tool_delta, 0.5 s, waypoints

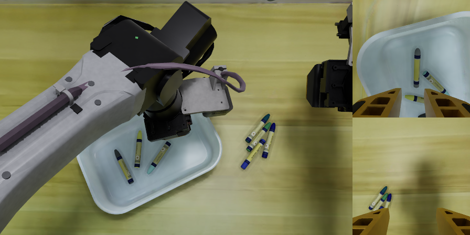R 233 488 179, 1 94 33, 100 0 -4, 45. L -19 552 148, 13 99 0, 21 -3 -98, 21. Camera 647, -2 96 26, 100 2 0

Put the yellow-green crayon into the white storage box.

R500500500500500500501 L475495451503504502539
